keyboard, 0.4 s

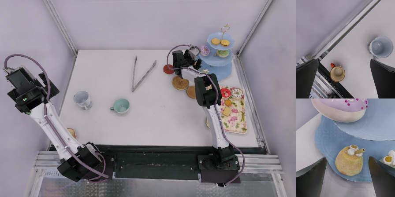R 288 882 778, 79 21 58, 60 -2 -80, 68. L -474 639 388, -56 63 55, 70 1 71, 86. Camera 941, -2 86 50, 100 2 0

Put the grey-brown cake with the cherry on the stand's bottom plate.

R> a10 r4 s7
